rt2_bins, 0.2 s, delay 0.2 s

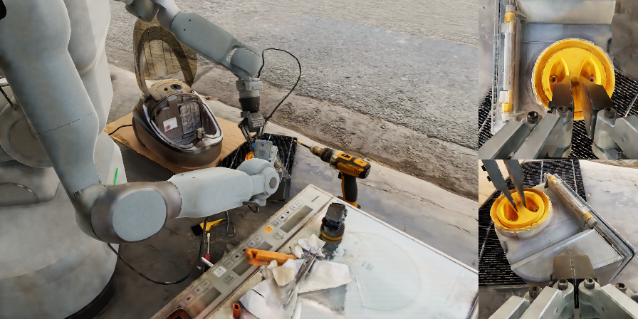R 470 110 123, 32 77 -55, 92 -38 0, 0. L 448 198 124, 6 -43 -90, -100 -9 -2, 9. Camera 219 -792 828, 14 80 -58, 99 -17 1

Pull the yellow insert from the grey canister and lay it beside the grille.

0 128 128 128 128 128 128 255 127 127 138 128 128 128 255
